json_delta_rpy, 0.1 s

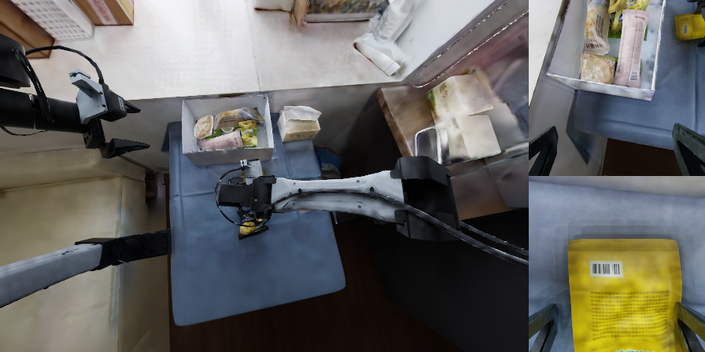R 144 -12 21, 32 5 -95, 7 -100 -3, 97. L 307 255 213, 19 -59 -79, -98 -16 -11, 96. Camera 67 -6 569, 20 -9 -98, -16 -99 6

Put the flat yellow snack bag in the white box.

{"right": {"position": {"x": 0.2, "y": 0.6, "z": -0.2}, "grip": 1.00}, "left": {"position": {"x": 0.1, "y": -1.0, "z": -0.1}, "rotation": {"roll": 0.1, "pitch": 0.1, "yaw": -0.1}, "grip": 0.99}}
